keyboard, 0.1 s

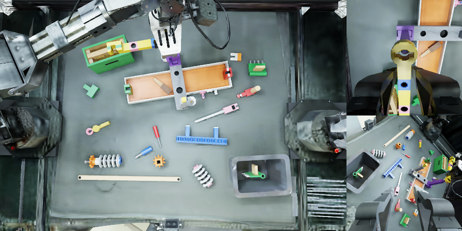R 296 376 -8, -70 71 -3, -51 -47 72, 32. L -29 541 238, 0 100 1, 17 1 -99, 20. Camera 717, 0 100 7, 100 0 0

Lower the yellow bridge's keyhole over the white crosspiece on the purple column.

R> x1 L> f2 x20
